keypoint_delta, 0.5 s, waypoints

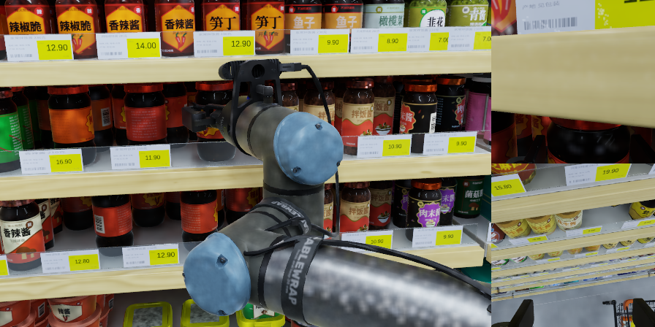R 996 359 733, 0 87 49, 100 2 -2, 88. L -53 148 825, -40 -2 92, 92 0 40, 77. Camera 236, 0 29 96, 100 1 0

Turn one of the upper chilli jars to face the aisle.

L466501491573501490567500547
